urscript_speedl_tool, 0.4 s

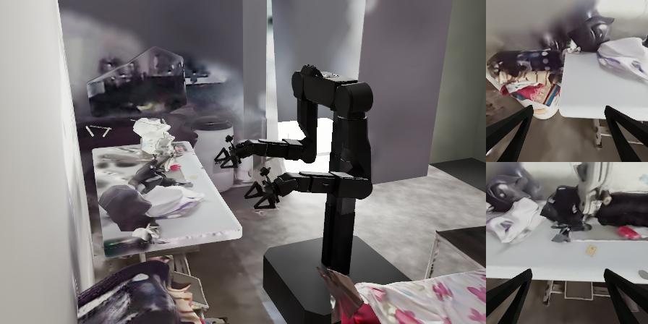R -112 709 1929, -87 37 -32, -34 1 94, 99. L 35 706 1494, -88 35 -33, -35 2 94, 99. Camera 798, 0 34 94, 100 0 0

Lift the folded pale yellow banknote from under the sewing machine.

speedl(in_tool([-0.001, 0.025, 0.052, 0.23, -0.43, -0.34]), a=5) # right
rq_move(23) # right
speedl(in_tool([0.000, 0.000, 0.000, 0.00, 0.00, 0.00]), a=5) # left
rq_move(3) # left
